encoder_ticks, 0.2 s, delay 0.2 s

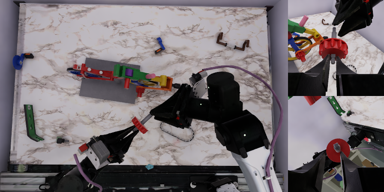R joints 20 92 91 -53 -44 69, 299 -46 290, 17 80 -57, -50 -43 -76, 29. L joints -48 57 37 23 -1 -17, 248 26 279, 69 -73 4, -70 -65 29, 8. Camera 301 0 853, 8 -1 -100, 0 -100 1
2270,3092,3089,1447,1547,2838,29,1506,2696,2467,2309,2040,1856,8

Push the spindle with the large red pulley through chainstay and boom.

2161,3130,3096,1394,1480,2924,46,1391,2782,2453,2403,1810,1857,0
